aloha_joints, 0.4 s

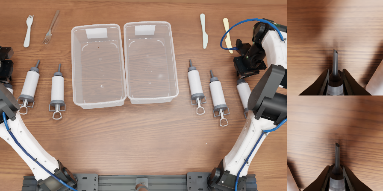R joints -16 134 110 -74 4 -27, 394 -385 37, -16 -1 -99, 16 -99 -1, 21. L joints 34 140 119 -75 -4 33, 366 505 34, -12 0 -99, 0 -100 0, 21. Camera 22 35 892, 32 -4 -95, -1 -100 4
[0.594, 2.439, 2.073, -1.309, -0.062, 0.584, 0.22, -0.285, 2.344, 1.921, -1.297, 0.062, -0.467, 0.22]

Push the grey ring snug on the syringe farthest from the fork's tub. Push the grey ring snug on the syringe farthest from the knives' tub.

[0.585, 2.455, 2.126, -1.337, -0.064, 0.567, 0.35, -0.279, 2.365, 1.982, -1.336, 0.059, -0.462, 0.34]
